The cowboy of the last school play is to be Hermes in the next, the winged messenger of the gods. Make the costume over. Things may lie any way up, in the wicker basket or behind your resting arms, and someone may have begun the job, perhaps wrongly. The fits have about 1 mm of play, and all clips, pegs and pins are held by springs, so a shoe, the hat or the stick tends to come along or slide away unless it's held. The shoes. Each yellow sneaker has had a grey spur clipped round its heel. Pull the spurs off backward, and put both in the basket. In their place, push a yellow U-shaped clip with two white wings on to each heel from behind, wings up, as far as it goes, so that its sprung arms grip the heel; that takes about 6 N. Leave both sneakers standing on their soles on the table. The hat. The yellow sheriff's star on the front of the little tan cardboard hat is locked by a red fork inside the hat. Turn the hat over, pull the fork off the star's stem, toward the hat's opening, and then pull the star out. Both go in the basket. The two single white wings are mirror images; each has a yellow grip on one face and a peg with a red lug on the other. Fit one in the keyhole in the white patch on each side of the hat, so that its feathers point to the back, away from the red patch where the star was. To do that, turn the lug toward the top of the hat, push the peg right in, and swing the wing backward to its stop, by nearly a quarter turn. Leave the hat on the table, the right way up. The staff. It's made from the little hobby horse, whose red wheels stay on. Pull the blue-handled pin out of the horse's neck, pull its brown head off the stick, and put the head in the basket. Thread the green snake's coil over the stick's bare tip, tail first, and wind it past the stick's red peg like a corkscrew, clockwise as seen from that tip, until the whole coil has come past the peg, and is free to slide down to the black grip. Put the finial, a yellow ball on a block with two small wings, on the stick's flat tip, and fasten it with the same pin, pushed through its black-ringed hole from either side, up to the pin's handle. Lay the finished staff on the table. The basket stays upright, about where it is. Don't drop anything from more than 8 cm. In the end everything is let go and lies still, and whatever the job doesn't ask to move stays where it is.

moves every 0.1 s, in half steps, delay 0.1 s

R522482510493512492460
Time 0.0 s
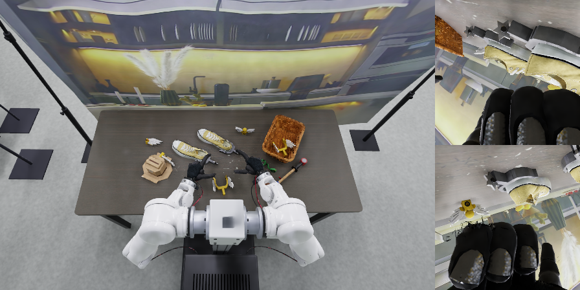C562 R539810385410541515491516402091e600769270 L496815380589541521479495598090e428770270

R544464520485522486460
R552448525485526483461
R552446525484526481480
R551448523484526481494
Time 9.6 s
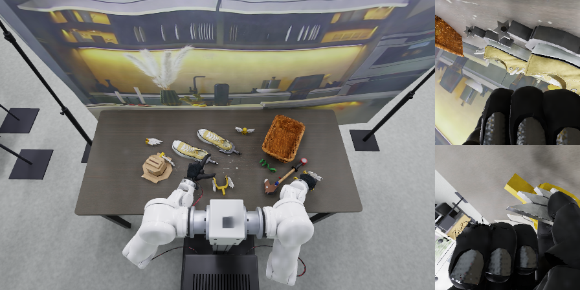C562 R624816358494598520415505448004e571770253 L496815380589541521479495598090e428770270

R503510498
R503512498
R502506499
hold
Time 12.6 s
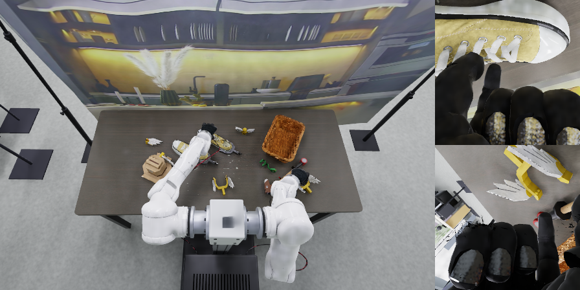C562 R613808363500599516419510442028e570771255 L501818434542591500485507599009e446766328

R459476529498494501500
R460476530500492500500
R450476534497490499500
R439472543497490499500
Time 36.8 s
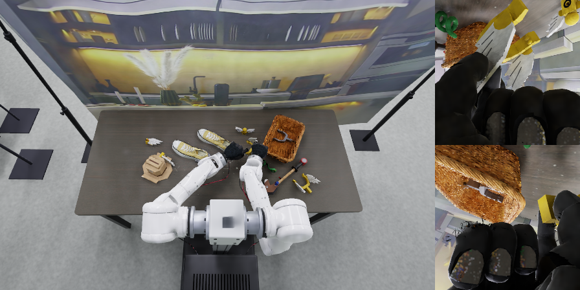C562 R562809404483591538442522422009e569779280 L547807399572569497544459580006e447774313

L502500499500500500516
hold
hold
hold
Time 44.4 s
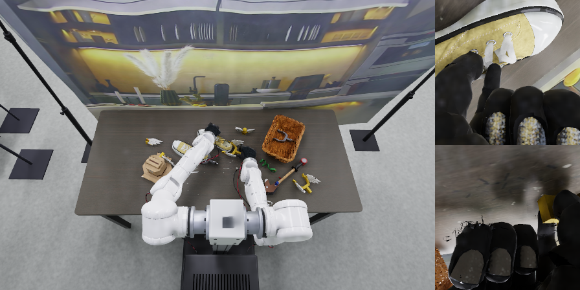C562 R541833413435567535449497414009e563779289 L501823435511599499508500600010e449765331

R482496508 L497516490
R482498508 L496518489
R483498507 L496516489
R482496506 L497516490
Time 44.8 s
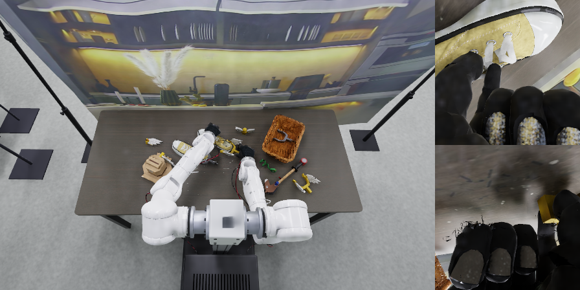C562 R538833415435567535449497414009e561779291 L501823435511599499508500600010e449765331

R481496507 L498516489
R482496508 L496518489
R484496505 L496518489
R500500500500500500495 L500500500500500500500
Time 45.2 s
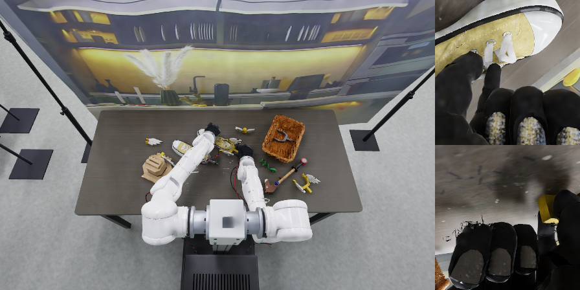C562 R537833416436568536449497414009e561778292 L501823435511599500508499600010e449765331

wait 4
R498500501500500500520
R498500501500500500520
R498500501500500500512
hold
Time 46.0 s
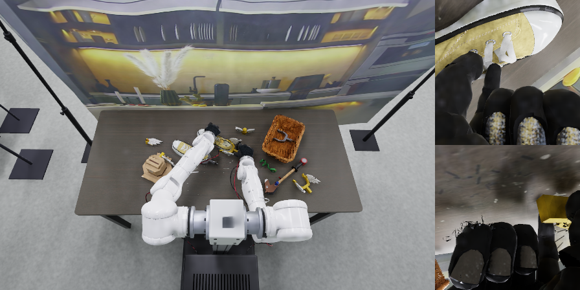C562 R537832416436568536449497414022e560778292 L501823435511599500508499600010e449765331

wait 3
R504502495
R508506490
R527486479
R544462472
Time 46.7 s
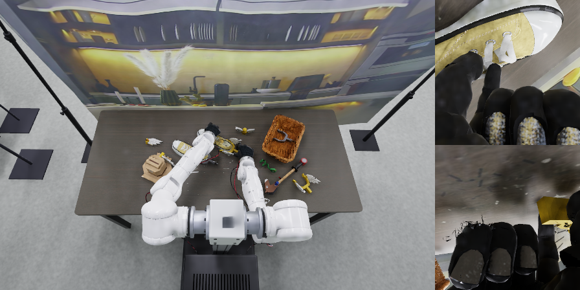C562 R538832415435568536449497414022e561779290 L501823435511599500508499600010e449765330

R535470484
R529468467507502505500 L481470491502504503500
R533456441514504512500 L460436484503506505500
R525468432517506513507 L442450483509508507500
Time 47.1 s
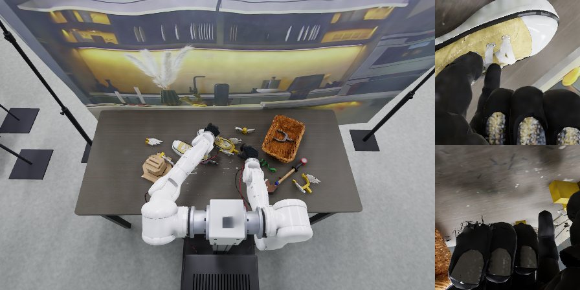C562 R544825409434564539449498414022e564778282 L499820433509600499510500599010e445765329

R506486436516506511507 L436480482511512507500
R494494439514504512500 L429506474508512509500
R498498457508502509500 L451502484507506508500
R492508454507500505500 L451500484507508508500
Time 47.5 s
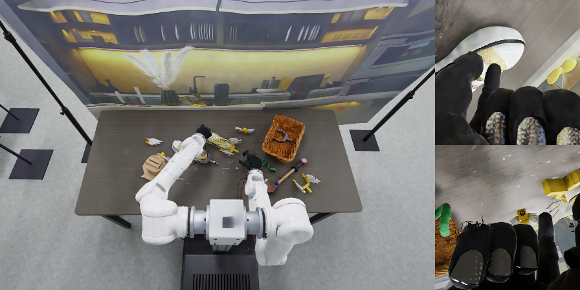C562 R545821397430553547446504416028e563776268 L486817429504600504518496598010e432765323

R482512446511498503500 L442498481507510508500
R474522432508496502500 L426504476507510512500
R482518453 L451500484507508508500
R468518473498492501500 L451500484506508506500
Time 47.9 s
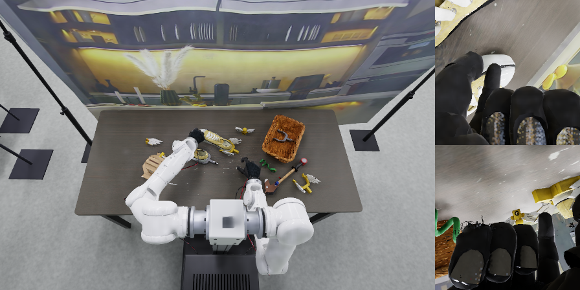C562 R542822388428548550447508416028e563773260 L475818424498600507525493597010e423763317

R450516485497486499500 L442500481509510507500
R438518485495482499500e511504507 L424502477509510511500
R457512490496488500500e511504507 L449500484507508508500
R457504509495488503500 L479496496
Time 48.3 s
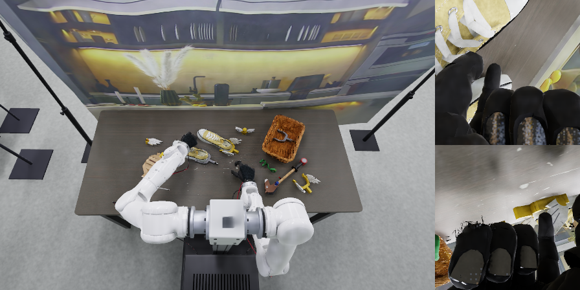C562 R533825384424549543454506411028e563773260 L464820420493599512532491594010e415760312

R449502523491484505500 L498492504
R446494530493484504500 L499490505
R459496522495488503500 L499490505
R467500519493490504500 L499492505
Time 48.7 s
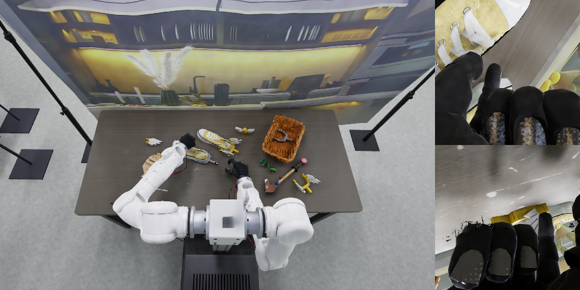C562 R523826388419549532463501407028e563775266 L463820419493599512533491594010e414759311

R475502517490492503500 L499494505
R478500518492494502500 L499496503
R483500515494494501500
R485500511496496500500
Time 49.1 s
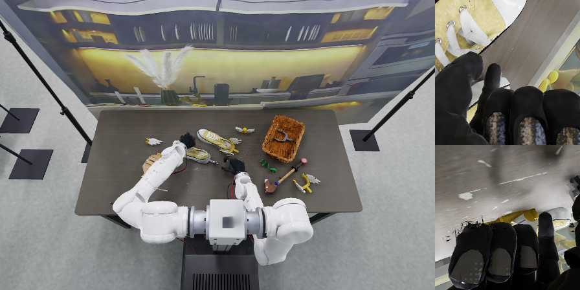C562 R518826391417549525468494405028e562777271 L463819419493599513533490594010e414759311

R487500510496496500500
R489502509494496501500
R490502511496496500500
R491500508497496502500
